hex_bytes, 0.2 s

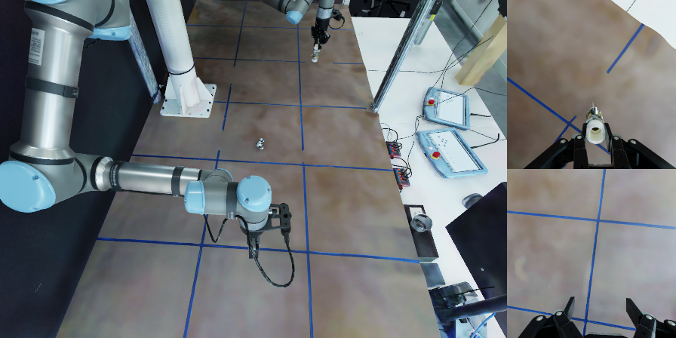R -9 818 307, -3 100 4, 4 4 -100, 88. L 365 867 1471, 0 100 0, 52 0 -86, 33. Camera 995, -1 82 57, 100 1 0

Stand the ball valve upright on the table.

8008008008008008000008007FE804800800800FED
